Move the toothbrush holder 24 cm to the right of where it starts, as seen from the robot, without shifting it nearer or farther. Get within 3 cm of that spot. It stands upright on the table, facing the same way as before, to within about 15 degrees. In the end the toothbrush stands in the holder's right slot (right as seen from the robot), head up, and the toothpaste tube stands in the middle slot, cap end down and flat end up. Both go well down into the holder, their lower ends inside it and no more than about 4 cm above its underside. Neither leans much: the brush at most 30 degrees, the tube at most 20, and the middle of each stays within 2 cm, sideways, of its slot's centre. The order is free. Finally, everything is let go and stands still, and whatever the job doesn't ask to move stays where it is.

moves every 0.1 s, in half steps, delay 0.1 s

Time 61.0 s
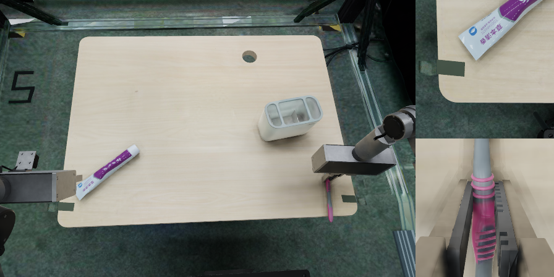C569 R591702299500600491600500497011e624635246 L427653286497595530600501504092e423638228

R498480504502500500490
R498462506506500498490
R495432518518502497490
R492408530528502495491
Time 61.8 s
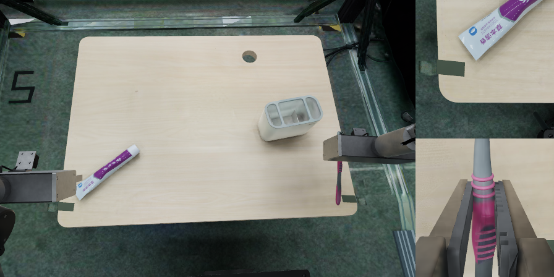C569 R589674307505598521600496495011e625634248 L427653286497595530600501504092e423638228

R491424526526502495491
R495450518516502497491
R497476510508500498491
R498494502
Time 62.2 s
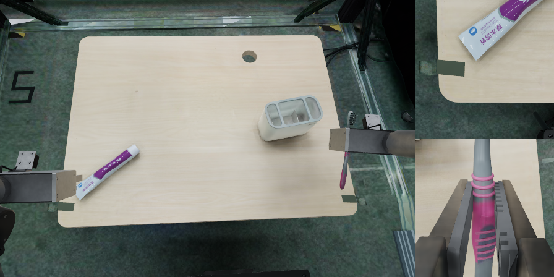C569 R587660313508593537600494493011e623631251 L427653286497595530600501504092e423638228

hold
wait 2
R501496512506502500491e502500502
R500488546520504497491e506498504
R495472586538506494491e508494508
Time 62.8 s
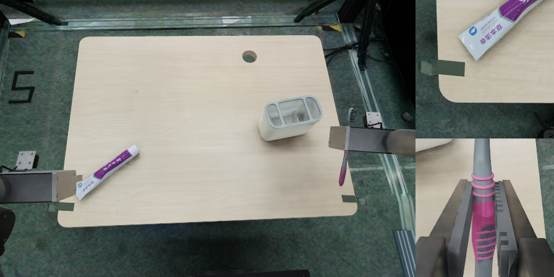C569 R587658315509591542599494492011e624631251 L427653286497595530600501504092e423638228

R490452614552504493491e513492511
R481432623560500493491e517490513
R470416617564494493491e519488513
R457412600562486493490e519490513
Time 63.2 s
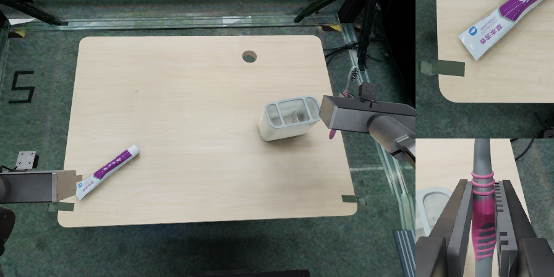C569 R583647339513566574599494488011e627629253 L427653286497595530600501504092e423638228

R448420573552482495490e517490511
R453436548540484496490e514492509
R469462524524490497490e508494506
R488486507508496498490e502498502
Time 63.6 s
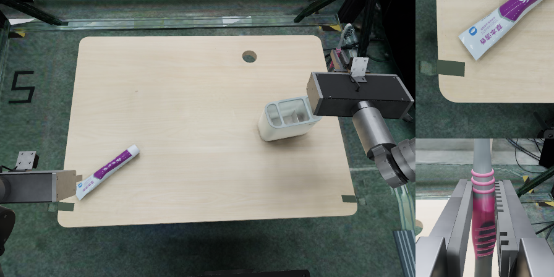C569 R574631354506535593600494496011e630627255 L427653286497595530600501504092e423638228

hold
hold
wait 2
R500508498
R502516496
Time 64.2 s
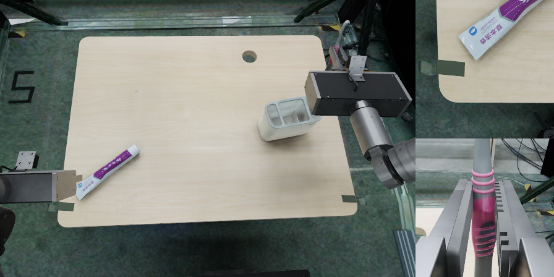C569 R573630354505533594600494497011e630627255 L427653286497595530600501504092e423638228

R502520496
R502522494e495520480
R500524494e493522476
R500526494
